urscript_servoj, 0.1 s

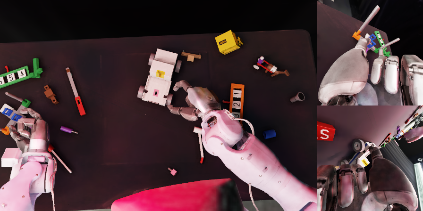R joints 19 -34 48 101 -113 -3 -31, 439 -54 61, 25 59 -77, -91 42 3, 51, tips -57 -58 201, -53 -120 202, -28 -75 101, -8 -76 93, 11 -84 84. L joints 6 -66 53 99 143 24 -12, 424 451 86, 60 78 -15, 79 -61 0, 43, tips -51 69 197, -50 124 197, -28 79 96, -7 80 91, 12 87 82. Camera 240 24 946, 20 -2 -98, -11 -99 0
servoj([0.3373, -0.5870, 0.8398, 1.7665, -1.9699, -0.0580, -0.5381]) # right
rq_move(117) # right
set_thumb([-0.057, -0.058, 0.201]) # right
set_index([-0.053, -0.120, 0.202]) # right
set_middle([-0.028, -0.075, 0.101]) # right
set_ring([-0.008, -0.076, 0.093]) # right
set_little([0.011, -0.084, 0.084]) # right
servoj([0.0973, -1.1465, 0.9200, 1.7309, 2.5003, 0.4203, -0.2097]) # left
rq_move(143) # left
set_thumb([-0.051, 0.069, 0.197]) # left
set_index([-0.050, 0.124, 0.197]) # left
set_middle([-0.028, 0.079, 0.096]) # left
set_ring([-0.007, 0.080, 0.091]) # left
set_little([0.012, 0.087, 0.082]) # left

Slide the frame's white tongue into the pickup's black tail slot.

rq_move(112) # right
set_thumb([-0.057, -0.059, 0.201]) # right
set_index([-0.053, -0.119, 0.202]) # right
servoj([0.1123, -1.1239, 0.9150, 1.6928, 2.4921, 0.4003, -0.2124]) # left
rq_move(145) # left
